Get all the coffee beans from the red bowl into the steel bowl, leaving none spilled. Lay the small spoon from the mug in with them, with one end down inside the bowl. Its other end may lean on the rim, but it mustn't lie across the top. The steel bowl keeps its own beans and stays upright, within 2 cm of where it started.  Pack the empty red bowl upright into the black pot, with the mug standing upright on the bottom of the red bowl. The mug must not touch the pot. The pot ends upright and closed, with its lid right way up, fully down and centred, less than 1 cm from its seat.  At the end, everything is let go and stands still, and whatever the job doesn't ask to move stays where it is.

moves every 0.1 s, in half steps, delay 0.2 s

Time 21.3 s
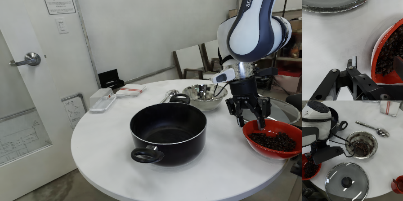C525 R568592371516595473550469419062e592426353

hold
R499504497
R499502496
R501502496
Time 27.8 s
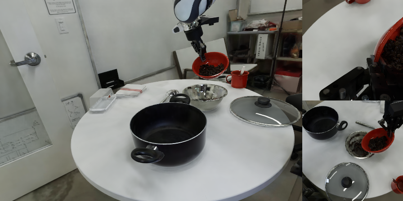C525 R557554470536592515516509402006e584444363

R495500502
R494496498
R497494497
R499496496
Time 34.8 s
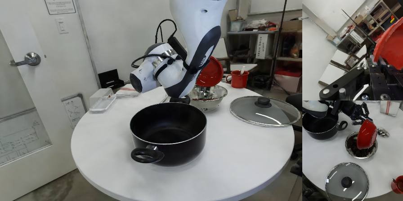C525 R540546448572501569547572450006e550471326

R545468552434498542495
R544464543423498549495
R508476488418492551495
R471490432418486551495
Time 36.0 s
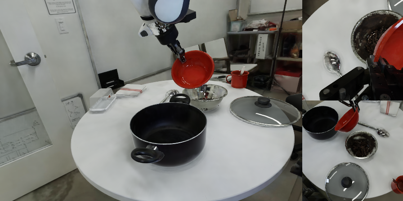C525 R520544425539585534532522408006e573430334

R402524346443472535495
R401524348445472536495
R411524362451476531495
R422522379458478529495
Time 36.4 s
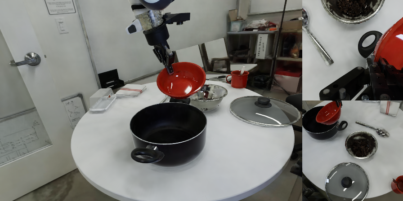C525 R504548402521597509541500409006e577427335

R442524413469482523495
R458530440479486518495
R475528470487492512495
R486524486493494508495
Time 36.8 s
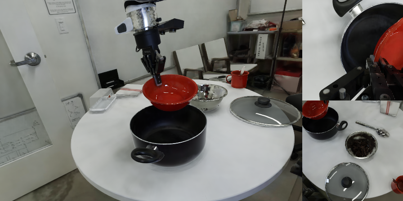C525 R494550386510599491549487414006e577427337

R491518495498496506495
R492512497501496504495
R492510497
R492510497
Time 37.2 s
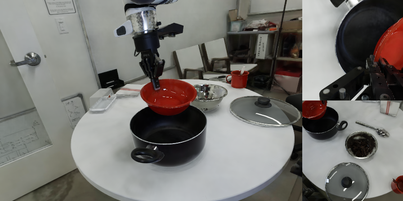C525 R494552384509599489550486414006e577428338

R494510498
R499508497
R503504499
hold
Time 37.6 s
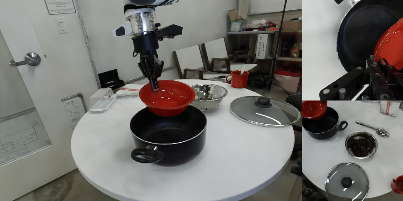C525 R492553384507599489551487415006e577428338

hold
hold
hold
R501498498
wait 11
R503518499
R501540498
R500570500
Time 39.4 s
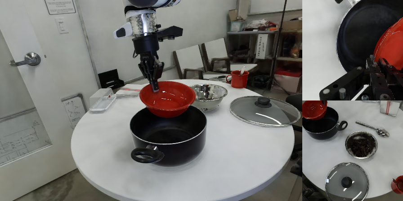C525 R493554384507599489551487415006e577429338

R497592501
R493598502
R490606505
R487602506
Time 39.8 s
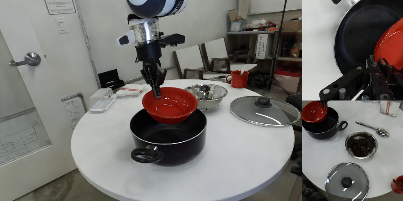C525 R494562383507599489551487415006e575431339

R487594508
R484572509
R481560510
R480552510
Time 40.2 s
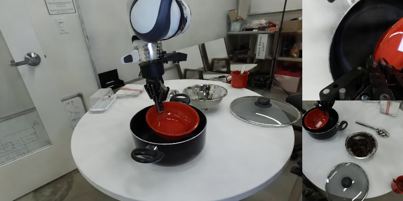C525 R495575383507599490551487415006e571437341

R480548510
R481546510
R481540510
R483536511
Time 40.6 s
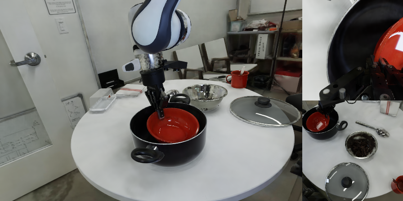C525 R495580383507599490551487415006e569440343

R484536509
R484536509
R484538509
R484536509
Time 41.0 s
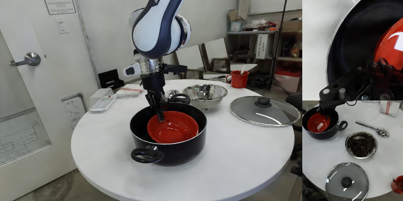C525 R495582383507599490551487415006e568442343

R484532509
R484526509
R482522508
R484518509
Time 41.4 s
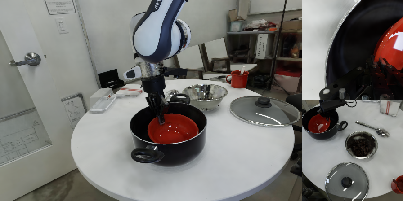C525 R495585383507599490551487415006e567443344

R485518507
R487516506
R492514504
R495508502
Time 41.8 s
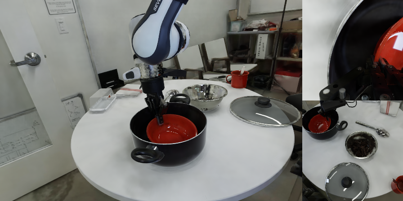C525 R493586384507599490551488415006e567445344

hold
R501496498
R503494497
R506496496
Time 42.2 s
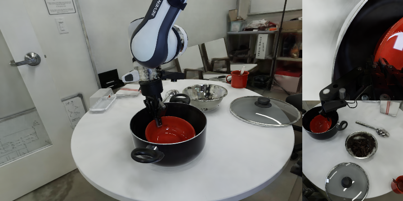C525 R492588384506599490551488415006e566447345

R505496498
R505496498
R504496499
R503496499
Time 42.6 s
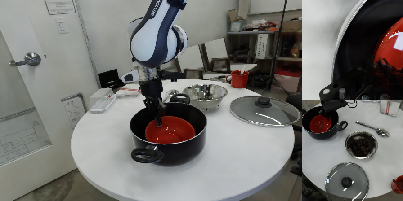C525 R492588384507599489551487415006e566447345

R503496499
R503496499
R503496499
R503496499
R503496499
R503496499
R503496499
R503496499
R503498499
hold
R504500499
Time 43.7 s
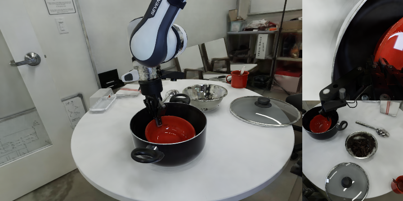C525 R492587384507599489551487415006e566447345

R504500499
hold
hold
hold
hold
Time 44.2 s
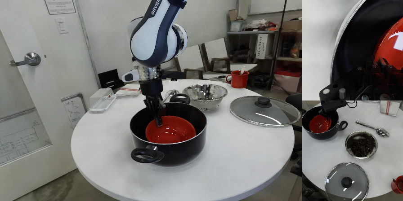C525 R493587384507599489551487415006e566446345

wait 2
R498502499500500500535
R498502499500500500535
R498502499500500500533
R498502499500500500524
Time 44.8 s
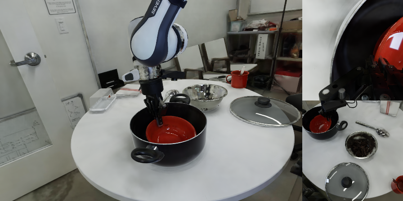C525 R493587384507599489551487415016e566446345

R498502499500500500515
R498502499500500500507
hold
hold
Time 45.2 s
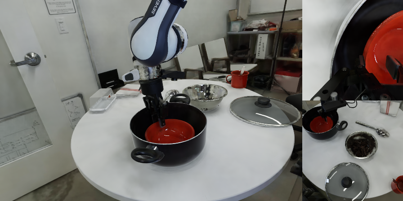C525 R493587384507599489551487415040e567446345

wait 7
R499480502
R499458502
R502406505500502500500
R509362505500504500500
R550356537501524498500
R595370568503542497500
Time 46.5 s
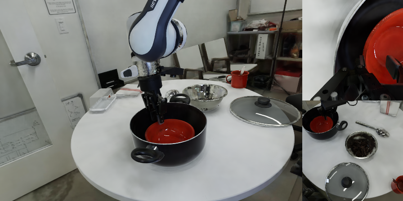C525 R491579385506599489552487415040e569442344

R638416600504560495500
R662456617504570495500
R668482619506576496500
R661492619508578496500
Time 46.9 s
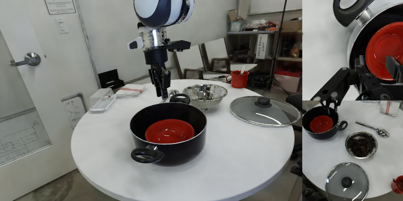C525 R505563398505599490530489405040e577431344

R651492618510578497500
R645490617510578497500
R642488619509580499500
R641486622509580499500
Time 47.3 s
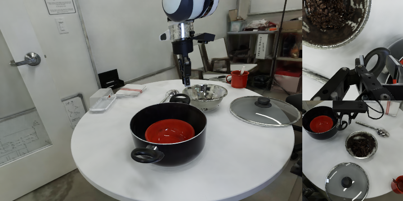C525 R529563418504599491491491401040e585428348

R640488624509580499500
R640488626510578497500
R636490629511578498500
R634492637511578498500
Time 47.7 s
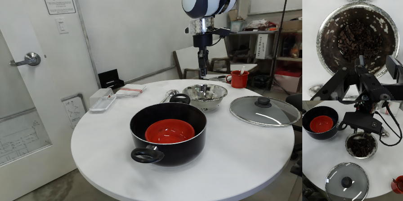C525 R552561437502600493453495412040e591427353

R632498643510578497500
R632504647510578495500
R634508648508578494500
R632508647506578494500
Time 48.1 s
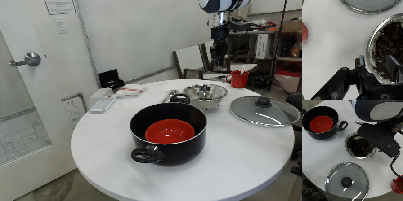C525 R574558455501600498422499437040e596430359

R619526636504570495500
R606542625504562495500
R569562593502544494500
R539576565502528494500
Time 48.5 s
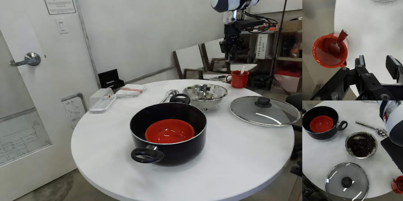C525 R595559474501600500405501469040e599437368

R511562540499514496500
R497540527499508496500
R496518524
R497506520
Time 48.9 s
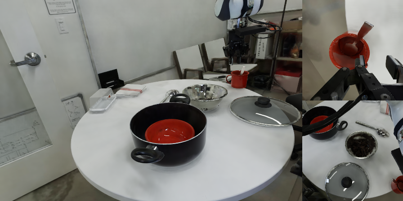C525 R600568479503600500402503479040e600445374

R498502516
R500502513
R503506510
R506506506
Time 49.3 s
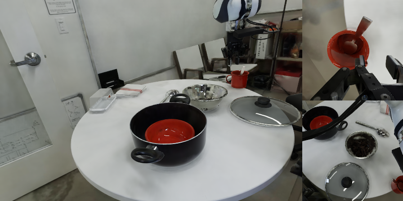C525 R599567481503600501402503480040e599447375

R507506505
R506502502
hold
hold
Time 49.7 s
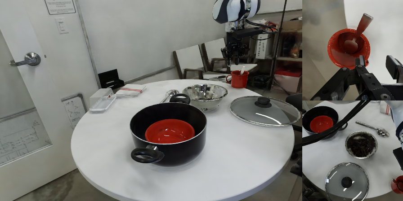C525 R599569482504600500402504481040e599448375

R499496497
R499498497
R499498496
R499498496
R499498496
R499498496
R499498496
R499498496
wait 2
R501498496
R501498496
R503498497
R503514497
R503530497
R503552499
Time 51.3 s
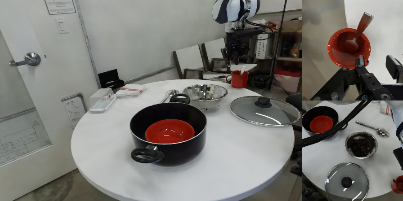C525 R599569482504600500402504481040e599449375

R501568504
R497564509
R495564515
R495560520505500504500
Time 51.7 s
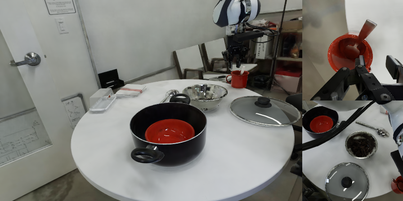C525 R600574479505600498402505481040e599451376

R494554521507500505500
R493548525506500506500
R493538525506500506500
R491534526506500506500
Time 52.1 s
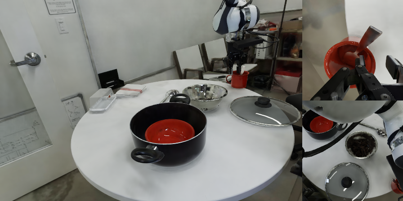C525 R601581478506600498402506481040e598454377

R491532526506500506500
R489532526504500506500
R491536526504500506500
R491536526504500506500
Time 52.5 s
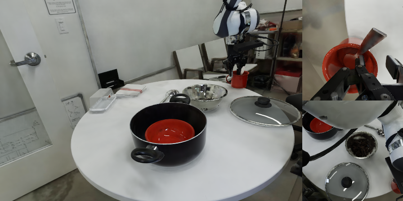C525 R601583478506600498402506481040e598456378

R491534524504500506500
R491530524506500506500
R489524524506500506500
R489520524506500508500
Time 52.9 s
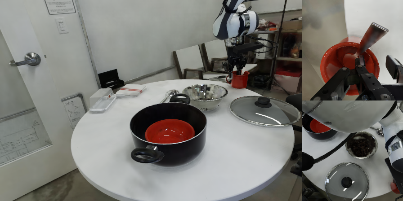C525 R601586479507600498402506481040e598457379

R490518522504500508500
R490516522504500506500
R493516519504500506500
R495512515
